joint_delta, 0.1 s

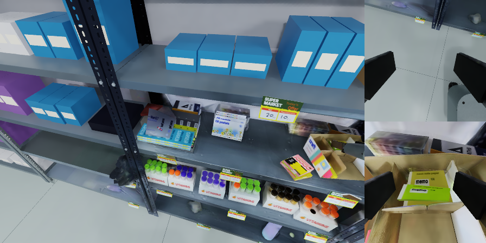R joints 149 -70 -55 -74 29 66 -38, 776 -674 89, 80 -6 -60, -7 -100 1, 88. L joints -87 -89 102 -101 14 45 -17, 417 406 -278, 43 0 -90, -1 -100 -1, 88. Base. Camera 260 2 679, 74 4 -67, 3 -100 -2

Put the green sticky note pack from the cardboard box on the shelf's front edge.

R500499503502499500498500 B500500500
